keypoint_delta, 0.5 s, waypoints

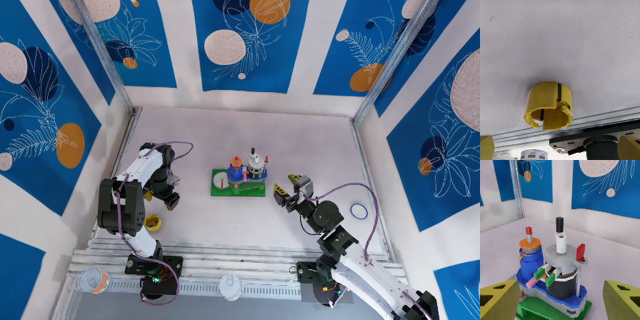R 169 748 396, -56 2 83, 83 1 56, 55. L -284 896 384, -15 93 -33, 91 0 -41, 82. Camera 991, 2 84 55, 100 -3 0

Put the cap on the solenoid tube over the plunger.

R500500500496500498504501503 L483522489499485472488486468
